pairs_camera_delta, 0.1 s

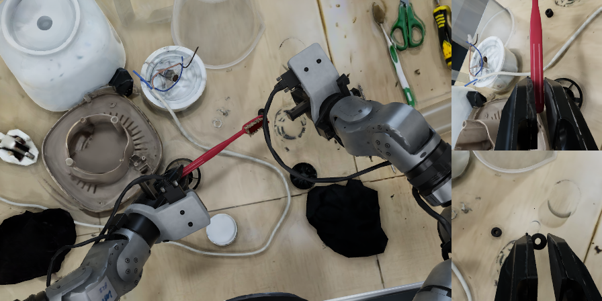R 109 -88 919, -35 -34 87, 82 -56 11, 12. L -63 34 878, 42 -62 66, 48 77 42, 10. Camera 964, 0 -20 -98

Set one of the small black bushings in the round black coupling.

R: position x=-8 y=+22 z=-41 rotation rx=+3.6 ry=-3.4 rz=+0.3 grip=-5 | L: rotation rx=-0.1 ry=+0.1 rz=-0.1 grip=-10
